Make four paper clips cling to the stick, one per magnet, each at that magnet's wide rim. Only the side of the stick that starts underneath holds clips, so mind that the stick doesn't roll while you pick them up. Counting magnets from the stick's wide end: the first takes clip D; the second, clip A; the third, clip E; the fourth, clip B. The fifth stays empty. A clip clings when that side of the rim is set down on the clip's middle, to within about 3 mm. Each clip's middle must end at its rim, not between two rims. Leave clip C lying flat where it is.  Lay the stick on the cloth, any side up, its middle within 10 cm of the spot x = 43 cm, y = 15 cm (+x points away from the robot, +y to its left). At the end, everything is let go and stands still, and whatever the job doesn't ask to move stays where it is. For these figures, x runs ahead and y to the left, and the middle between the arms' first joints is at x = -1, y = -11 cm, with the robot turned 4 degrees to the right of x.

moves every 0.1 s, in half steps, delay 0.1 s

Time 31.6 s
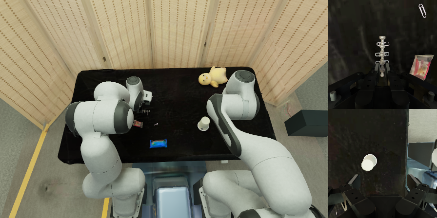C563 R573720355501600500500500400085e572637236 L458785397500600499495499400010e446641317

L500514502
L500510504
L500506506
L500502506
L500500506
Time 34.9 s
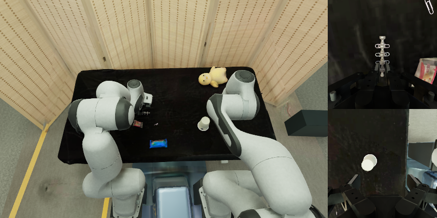C563 R573720355501600500500500400085e572637236 L459791398500600500490500401010e447643320

L548430477498578500490
L558430470498588500490
L561436462498592502490
L557448458500592502490
L553460454498592502490
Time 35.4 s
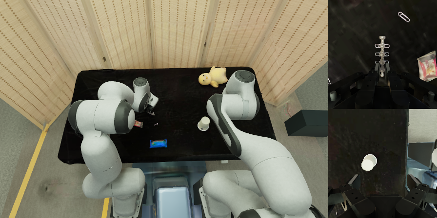C563 R573720355501600500500500400085e572637236 L471785397501600501442501418010e448641317

L541470455498586502490
L529478460498582504490
L514488467500562504490
L504496472500546504490
L496498478500528502490
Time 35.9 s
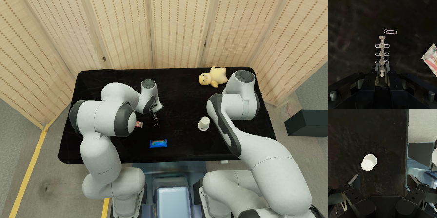C563 R573720355501600500500500400085e572637236 L480785392500600500413500451010e449641316

L493498483500516500490
L495496488500510500490
L495494492500508500490
L494492494500506500490
L494492494
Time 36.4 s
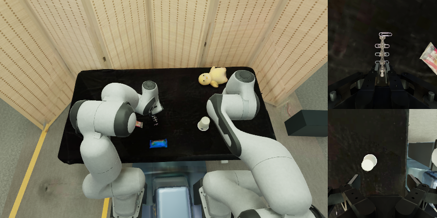C563 R573720355501600500500500400085e572637236 L479785391499600500410499456010e449641316

L494492494
L494492494
L496492494
L496492494
L498492494
L498492494
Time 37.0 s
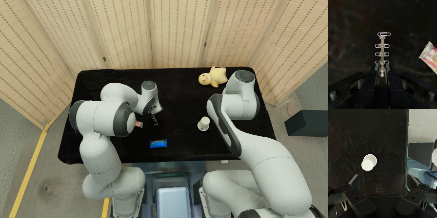C563 R573720355501600500500500400085e572637236 L479785391500600500409500458010e449640316

L498492496
L498492496
L498492498
L498494498
L498496498
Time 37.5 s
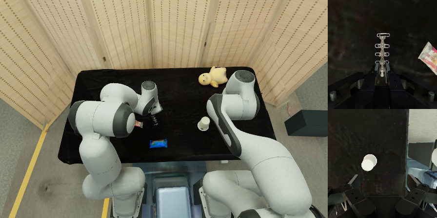C563 R573720355501600500500500400085e572637236 L479785390500600500409500458010e449640315

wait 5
L502504502
L502508500
L502514500
L502518500
L502520502
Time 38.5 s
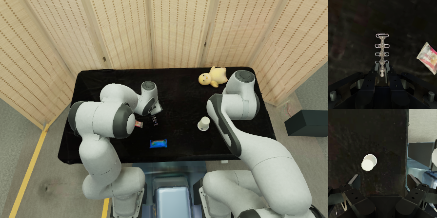C563 R573720355501600500500500400085e572637236 L478784390499600500409499458010e449640314

L502522504
L502520506
L504520506
L504520506
L503518508
L503518508
L503518508
L503518508
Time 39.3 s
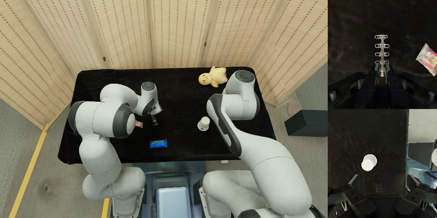C563 R573720355501600500500500400085e572637236 L478785389500600500409500458010e449640315

L504514506
L504508506
L503502508
L501500510
L501502508
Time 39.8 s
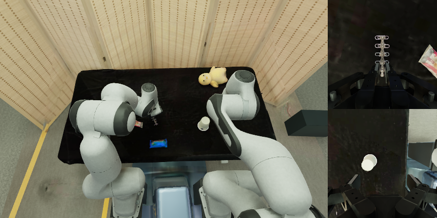C563 R573720355501600500500500400085e572637236 L479788389500600500409500458010e449641317

L500508504
L500512500
L500516498
L500518498
L500518500
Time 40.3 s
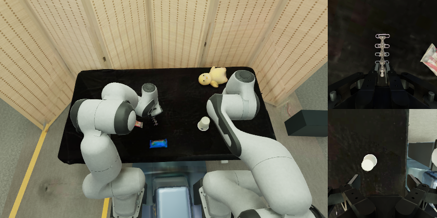C563 R573720355501600500500500400085e572637236 L479790390499600500409499458010e449642318

L500516500
L500510502
L500506502
hold
L500504500
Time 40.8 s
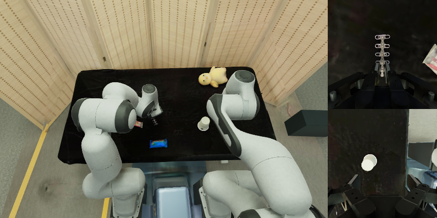C563 R573720355501600500500500400085e572637236 L479791390499600500409500458010e448642318

L500504500
L500504500
L500504498
L500504498
L498496498
L498486498
L482450495
L467416492
L421390478
L382370463
L344386445
L323410425
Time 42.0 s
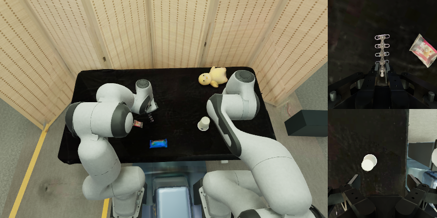C563 R573720355501600500500500400085e572637236 L466779392501600500410501457010e446638311

L320454413
L324488411
L353524421
L380548435
L427552455
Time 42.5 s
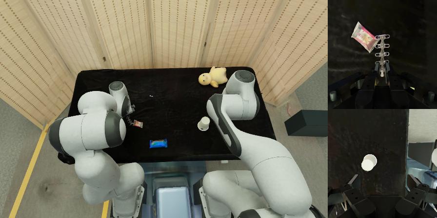C563 R573720355501600500500500400085e572637236 L434778382499600500410499456010e442634302

L460554469
L485546481
L497540488
L499528490
L499518492
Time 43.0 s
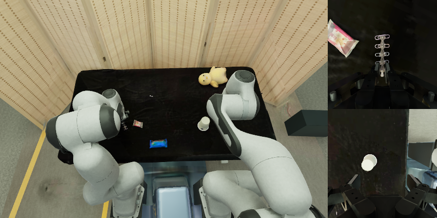C563 R573720355501600500500500400085e572637236 L429788378500600500410500457010e437636307

L498510494
L498506496
L498502498
L500502498
L500502498
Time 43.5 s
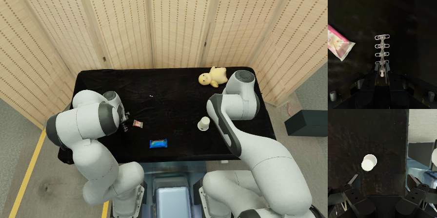C563 R573720355501600500500500400085e572637236 L428791378500600499409500458010e436638309

L500502498
L500502500
L500502498
L500502498
hold
